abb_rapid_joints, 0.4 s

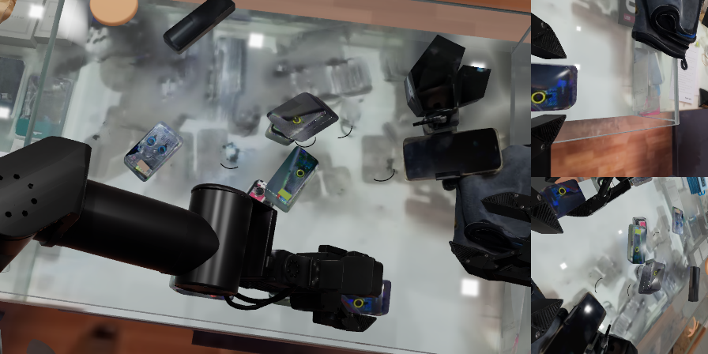R joints -90 -85 102 -120 -62 29 26, 432 -239 156, 35 57 -75, 85 -53 -1, 74. L joints -92 21 -127 -106 74 15 4, 340 -124 27, 6 -64 -76, -100 -2 -7, 64. Camera 165 13 1061, 32 4 -95, 13 -99 0
T_ROB_R: MoveAbsJ [-90.3,-85.5,101.9,-120.1,-62.4,28.7,25.7], vmax, fine, tool0;
T_ROB_R: g_MoveTo 73.6;
T_ROB_L: MoveAbsJ [-91.9,20.7,-126.9,-105.7,73.9,14.6,4.5], vmax, fine, tool0;
T_ROB_L: g_MoveTo 64.3;

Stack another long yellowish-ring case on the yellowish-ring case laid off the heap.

T_ROB_R: g_MoveTo 74.5;
T_ROB_L: MoveAbsJ [-92.5,20.9,-126.7,-106.6,74.4,15.0,4.9], vmax, fine, tool0;
T_ROB_L: g_MoveTo 68.6;
